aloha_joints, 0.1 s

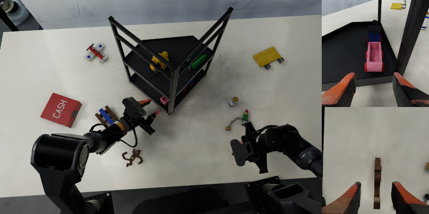R joints 7 78 -26 7 46 -90, 154 -241 65, -2 7 -100, 99 12 -1, 43. L joints -18 115 -28 39 -59 -5, 341 73 63, 54 -75 -39, -81 -59 0, 49. Camera 73 59 874, 31 -2 -95, -8 -100 -1
[-0.313, 2.001, -0.495, 0.683, -1.036, -0.086, 0.49, 0.128, 1.355, -0.461, 0.114, 0.800, -1.564, 0.43]

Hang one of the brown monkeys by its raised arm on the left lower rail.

[-0.313, 2.001, -0.495, 0.683, -1.036, -0.086, 0.49, 0.130, 1.376, -0.426, 0.139, 0.734, -1.583, 0.43]
